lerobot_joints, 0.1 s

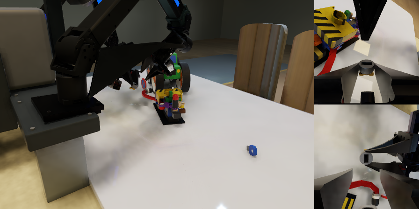R joints 20 143 108 -72 -35 9, 342 -23 161, -44 48 -76, 6 86 51, 40. L joints -14 130 56 5 59 -141, 314 13 120, -6 -86 -50, -88 -19 43, 27. Camera -146 -737 383, 56 74 -37, 79 -61 0
{"right_j1.pos": 19.9, "right_j2.pos": 143.1, "right_j3.pos": 108.1, "right_j4.pos": -72.2, "right_j5.pos": -34.9, "right_j6.pos": 9.1, "right_grip.pos": 47, "left_j1.pos": -14.2, "left_j2.pos": 129.6, "left_j3.pos": 55.8, "left_j4.pos": 5.5, "left_j5.pos": 58.7, "left_j6.pos": -141.5, "left_grip.pos": 32}

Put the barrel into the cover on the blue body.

{"right_j1.pos": 20.6, "right_j2.pos": 143.5, "right_j3.pos": 106.1, "right_j4.pos": -70.5, "right_j5.pos": -35.3, "right_j6.pos": 10.0, "right_grip.pos": 47, "left_j1.pos": -14.2, "left_j2.pos": 129.6, "left_j3.pos": 55.8, "left_j4.pos": 5.4, "left_j5.pos": 58.8, "left_j6.pos": -141.5, "left_grip.pos": 18}
